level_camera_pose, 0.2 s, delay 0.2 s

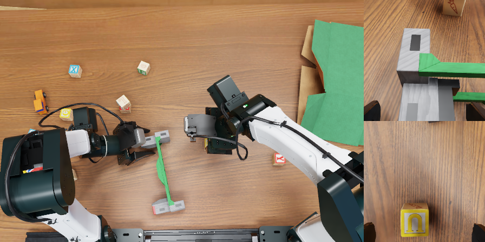R 62 800 235, -35 93 6, -2 -7 100, 71. L -110 851 229, 85 49 21, 24 1 -97, 64. Camera 882, -1 94 33, 100 1 0
R516700309465593506498493600071 L473713307585549521524501403064

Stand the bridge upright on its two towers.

R526696305467592519532491594072 L472713307585549521524501403064
